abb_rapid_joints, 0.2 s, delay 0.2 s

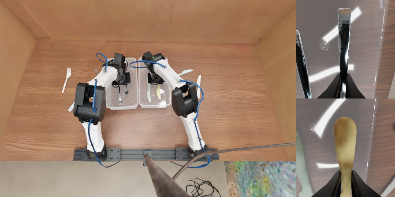R joints 29 142 123 -76 10 27, 417 -63 39, 0 -21 -98, 2 -98 21, 15. L joints -10 122 84 -42 10 -16, 422 140 29, 15 -20 -97, 6 -98 21, 7. Camera 26 37 899, 32 -4 -95, 0 -100 4
T_ROB_R: MoveAbsJ [29.1,142.2,122.7,-76.2,10.2,27.2], vmax, fine, tool0;
T_ROB_R: g_MoveTo 14.7;
T_ROB_L: MoveAbsJ [-10.5,122.2,84.2,-41.5,9.7,-16.1], vmax, fine, tool0;
T_ROB_L: g_MoveTo 7.4;

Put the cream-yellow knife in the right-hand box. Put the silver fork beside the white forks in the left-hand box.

T_ROB_R: MoveAbsJ [29.8,143.8,122.0,-74.7,10.8,27.6], vmax, fine, tool0;
T_ROB_R: g_MoveTo 0.0;
T_ROB_L: MoveAbsJ [-11.3,122.1,82.6,-40.9,9.6,-17.4], vmax, fine, tool0;
T_ROB_L: g_MoveTo 0.0;
